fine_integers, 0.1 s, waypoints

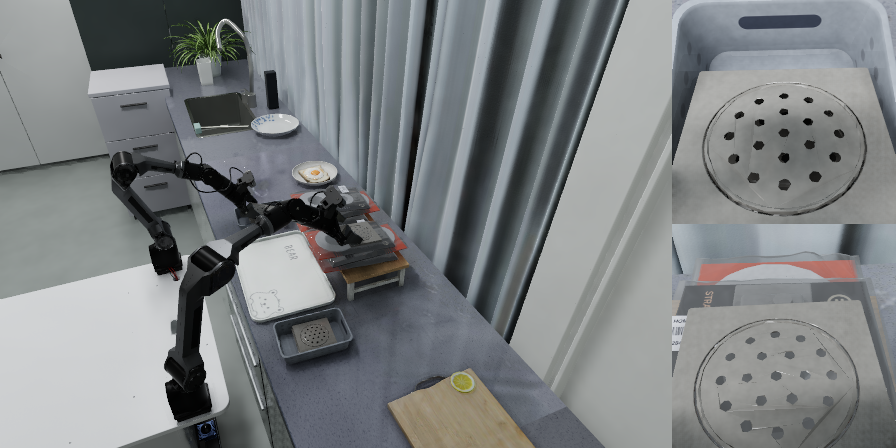R 515 -118 204, 83 2 -56, 2 -100 0, 103. L 329 294 66, 65 -5 -76, -7 -100 0, 100. Camera 84 -1063 977, 31 75 -59, 92 -38 0
51500,-11849,20449,-27627,-310,-14724,10324,32879,29400,6621,29195,-1026,10751,9965

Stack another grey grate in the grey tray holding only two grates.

51500,-11849,20449,-27584,-348,-14758,10415,32856,29431,6611,29204,-1092,10716,8570
